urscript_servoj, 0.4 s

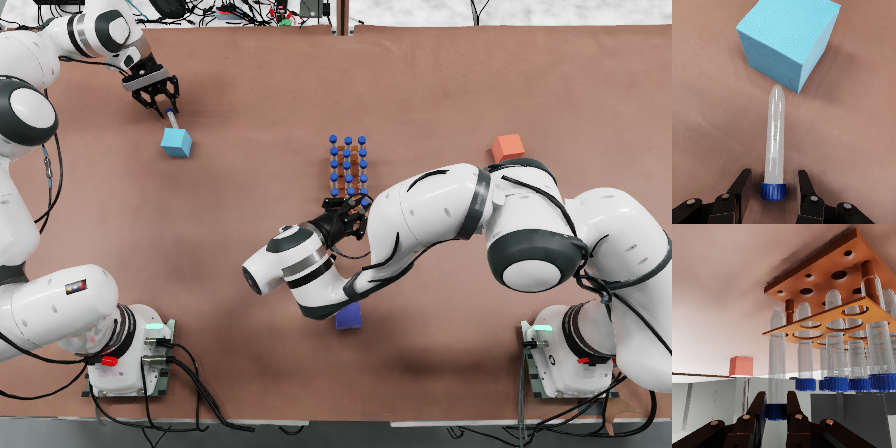R joints 60 53 27 -84 -65 72 -31, 301 -40 121, 64 -65 -41, 71 71 -2, 20. L joints 22 61 -29 -68 18 104 149, 657 539 18, -34 -16 -93, -43 90 0, 41. Camera -91 18 1045, 35 1 -94, 0 -100 -1
servoj([1.0407, 0.9219, 0.4769, -1.4658, -1.1310, 1.2609, -0.5338]) # right
rq_move(197) # right
servoj([0.3839, 1.0720, -0.5099, -1.1896, 0.3070, 1.8172, 2.5948]) # left
rq_move(137) # left

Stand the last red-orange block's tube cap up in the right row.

servoj([1.0478, 0.9561, 0.4692, -1.4447, -1.1366, 1.2731, -0.5212]) # right
rq_move(255) # right
servoj([0.3875, 1.0801, -0.5240, -1.1784, 0.3228, 1.8060, 2.5889]) # left
rq_move(136) # left
